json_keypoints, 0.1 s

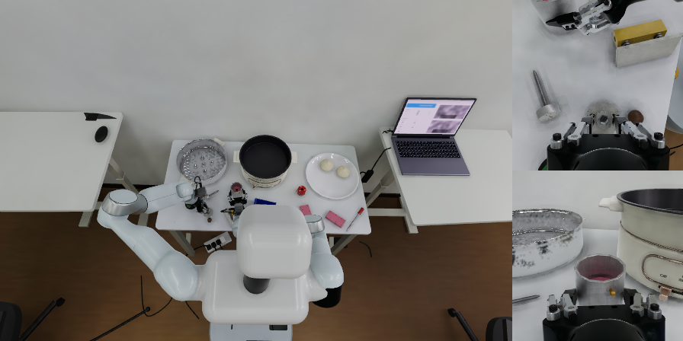R 570 103 40, 90 14 -42, 15 -99 -1, 66. L 449 262 35, 6 -24 -97, -97 -25 0, 26. Camera -128 10 1465, 50 -1 -86, 0 -100 1
{"right": {"points": [462.8, 86.6, 90.4, 563.8, 145.9, 40.0, 576.8, 60.9, 39.4]}, "left": {"points": [441.7, 290.9, 151.3, 426.7, 255.8, 35.3, 471.4, 267.3, 35.2]}}

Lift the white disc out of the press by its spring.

{"right": {"points": [462.8, 86.6, 90.4, 566.8, 125.7, 39.9, 573.7, 81.2, 39.5]}, "left": {"points": [445.8, 289.3, 152.4, 424.6, 252.4, 36.4, 482.2, 267.3, 36.4]}}
